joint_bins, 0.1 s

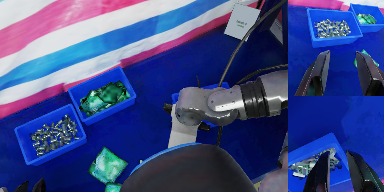R joints -74 -60 81 -28 -15 19 71, 224 -115 82, 5 -4 -100, 57 82 0, 21. L joints 22 42 43 -37 -65 57 -17, 215 220 128, 77 -40 -50, -24 -91 35, 34. Camera 57 49 768, 36 -15 -92, -38 -92 0

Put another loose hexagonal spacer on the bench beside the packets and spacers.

132 116 126 151 136 106 122 86 128 128 128 128 128 128 128 107
